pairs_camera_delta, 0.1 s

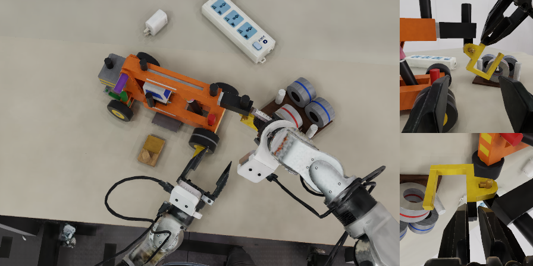R 113 -28 873, -21 -36 91, -81 -46 -37, 9. L 32 50 882, 54 -83 10, 83 52 -17, 48. Camera 935, 0 -32 -95

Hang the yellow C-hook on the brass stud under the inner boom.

R: position x=+3 y=-1 z=+4 rotation rx=+3.0 ry=-7.0 rz=+1.3 grip=-9 | L: position x=+0 y=+0 z=+0 grip=+1
